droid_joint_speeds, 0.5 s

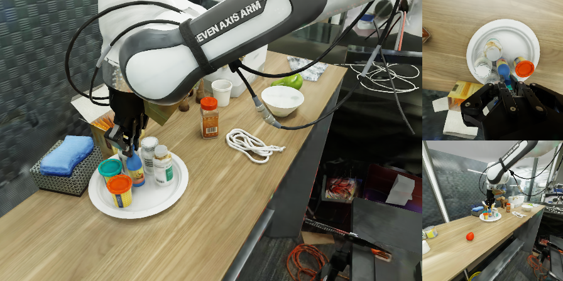R joints 2 24 3 -97 -3 131 4, 707 51 106, 18 0 -98, -3 100 -1, 15. Camera 357 454 531, 30 -72 -62, -92 -39 0

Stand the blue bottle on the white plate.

[0.00, 0.01, 0.00, 0.01, 0.00, 0.01, 0.00, 0.54]
